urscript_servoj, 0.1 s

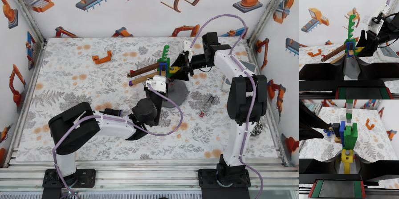R joints 7 116 93 -46 -71 -69, 412 -108 163, 0 95 -31, 100 1 4, 47. L joints -63 107 53 69 -49 11, 336 -52 218, 97 -20 15, -20 -98 4, 27. Camera -177 -3 948, 50 -1 -87, 0 -100 1
servoj([0.1305, 2.0222, 1.6268, -0.8007, -1.2430, -1.2058]) # right
rq_move(125) # right
servoj([-1.0990, 1.8719, 0.9250, 1.1997, -0.8636, 0.1882]) # left
rq_move(181) # left

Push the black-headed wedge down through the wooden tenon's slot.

servoj([0.1265, 2.0191, 1.6221, -0.8285, -1.2636, -1.2018]) # right
rq_move(122) # right
rq_move(179) # left
